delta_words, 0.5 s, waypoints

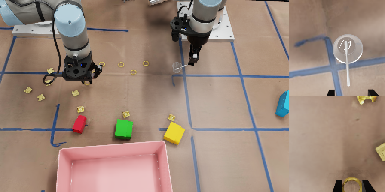R -175 769 497, 0 100 1, -100 0 -3, 24. L 226 720 578, 5 100 -2, 15 1 99, 36. Camera 804, 5 87 49, 100 -6 0

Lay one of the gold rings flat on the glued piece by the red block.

R left 45 up 2 near 27 tipaway 0 close 9 L down 1 tipaway 0 close 1
